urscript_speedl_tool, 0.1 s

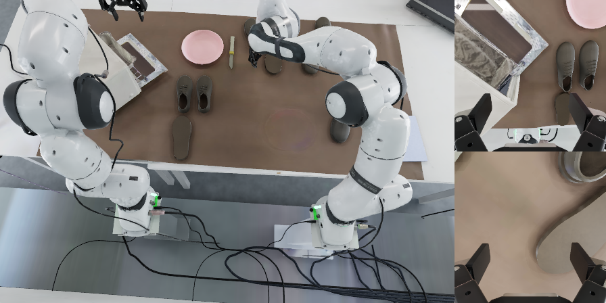R 153 1017 796, 1 100 1, 73 -1 68, 88. L -343 753 758, 3 100 -8, 100 -3 -7, 88. Camera 1085, 0 94 33, 100 0 0

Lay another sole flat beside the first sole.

speedl(in_tool([0.003, 0.093, 0.000, -0.06, -0.02, 0.73]), a=5) # right
rq_move(1) # right
speedl(in_tool([0.000, 0.000, 0.000, 0.00, 0.00, 0.00]), a=5) # left
rq_move(0) # left
